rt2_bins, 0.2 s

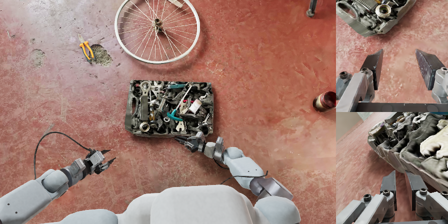R 335 -9 23, 39 88 -28, 73 -48 -49, 14. L 246 290 213, 39 -54 -74, -81 -58 -1, 42. Camera 120 47 1452, 24 -1 -97, -5 -100 0

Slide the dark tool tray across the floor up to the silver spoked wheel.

0 132 128 129 129 128 130 217 128 128 128 128 128 128 150
